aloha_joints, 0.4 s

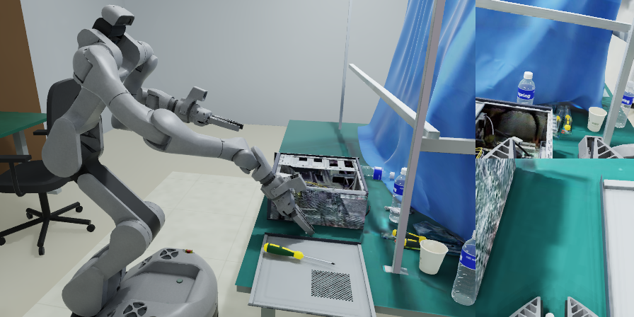R joints 1 -23 -75 -62 88 -24 -37, 725 -102 18, 63 4 -77, 6 -100 0, 17. L joints 80 8 49 -156 1 44 44, 441 7 356, 97 -8 -25, -4 -99 16, 58. Base. Camera 665 -1263 703, -16 93 -34, 99 17 0
[1.390, 0.138, 0.856, -2.718, 0.018, 0.767, 0.763, 0.49, 0.013, -0.407, -1.301, -1.084, 1.531, -0.421, -0.650, 0.14, 0.000, 0.000, 0.000]

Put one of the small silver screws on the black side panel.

[1.390, 0.138, 0.856, -2.718, 0.018, 0.767, 0.763, 0.50, 0.013, -0.401, -1.302, -1.076, 1.529, -0.413, -0.646, 0.00, 0.000, 0.000, 0.000]
